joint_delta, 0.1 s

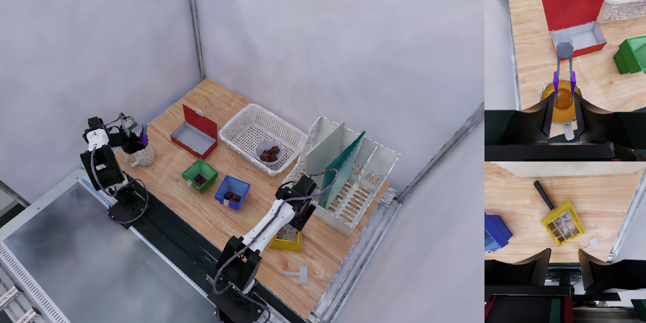R joints 0 82 72 -60 0 0, 287 -306 163, 34 0 -94, -1 -100 0, 59. L joints 66 62 35 -48 62 71, 197 415 123, 85 -24 -47, -26 -97 2, 36. Camera -169 -454 1235, 43 35 -84, 63 -78 0

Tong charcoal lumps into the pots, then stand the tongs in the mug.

R500500500500500500501 L502506494518499502498
